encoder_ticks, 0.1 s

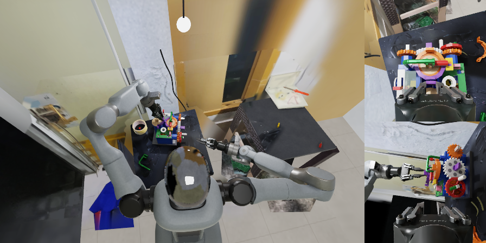R joints -133 0 61 127 137 -16 -25, 361 -103 196, 46 88 -13, 7 -18 -98, 28. L joints 118 68 -58 -75 -75 6 64, 540 107 191, -5 -34 -94, -99 15 0, 22. Camera -173 16 1247, 54 -3 -84, -8 -100 -2
531,2050,2737,3489,3603,1867,1766,28,3390,2825,1385,1192,1195,2113,2774,22

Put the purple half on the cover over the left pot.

530,2050,2737,3487,3601,1868,1765,28,3391,2821,1387,1189,1195,2116,2768,5
